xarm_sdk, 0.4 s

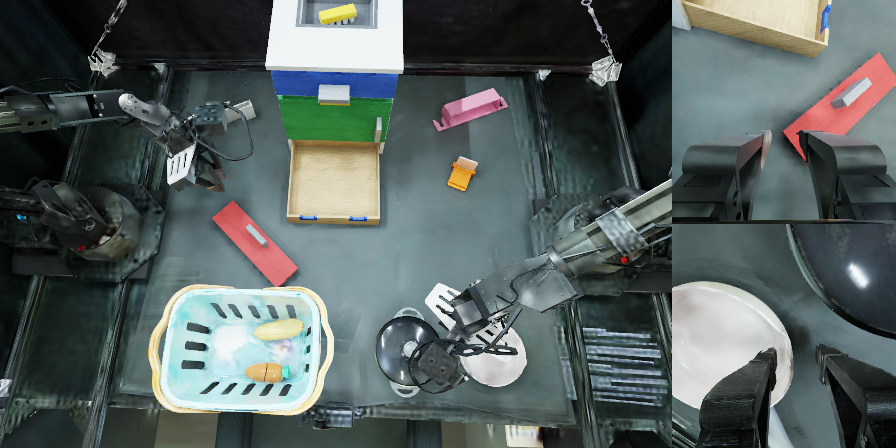R -174 -217 29, -11 -10 -99, 63 76 -15, 27. L 90 242 80, -16 -52 -84, -96 -13 26, 21. Camera -244 3 777, 34 2 -94, 3 -100 -1
right.set_servo_cartesian([-174.1, -216.7, 28.8, -171.6, -1.4, 140.0])
right.set_gripper_position(360)
left.set_servo_cartesian([89.9, 241.6, 79.7, 162.6, -28.8, -73.9])
left.set_gripper_position(274)

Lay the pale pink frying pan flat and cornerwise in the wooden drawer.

right.set_servo_cartesian([-172.9, -221.5, 26.7, -171.4, -0.9, 140.5])
right.set_gripper_position(344)
left.set_servo_cartesian([89.4, 240.4, 79.1, 162.2, -28.7, -74.0])
left.set_gripper_position(278)
